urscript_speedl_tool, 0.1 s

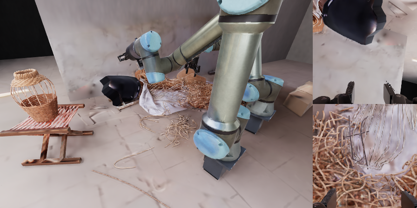R 318 443 1293, -10 100 1, -68 -7 73, 88. L -178 180 829, -53 36 77, -75 22 -62, 42. Camera 670, 0 50 86, 100 0 0

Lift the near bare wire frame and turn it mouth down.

speedl(in_tool([0.046, 0.011, 0.140, 0.13, -0.06, 0.43]), a=5) # right
rq_move(0) # right
speedl(in_tool([0.000, 0.000, 0.000, 0.00, 0.00, 0.00]), a=5) # left
rq_move(133) # left
